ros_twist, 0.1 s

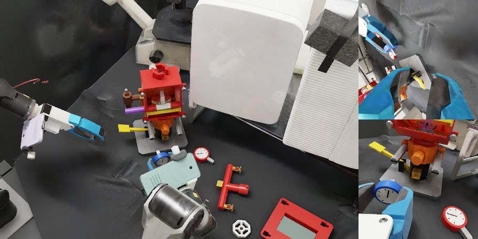R 370 -56 56, 57 76 -32, 82 -55 16, 46. L 311 128 112, 38 -62 -68, -10 71 -70, 35. Camera -191 -482 1119, 53 34 -78, 54 -84 0

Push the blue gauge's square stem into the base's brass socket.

right_twist: {linear: {x: 0.098, y: 0.031, z: -0.020}, angular: {x: 0.23, y: 0.36, z: -0.38}}
right_gripper: {position: 0.002}
left_twist: {linear: {x: 0.015, y: 0.006, z: 0.025}, angular: {x: 0.50, y: -0.38, z: -0.34}}
left_gripper: {position: 0.039}
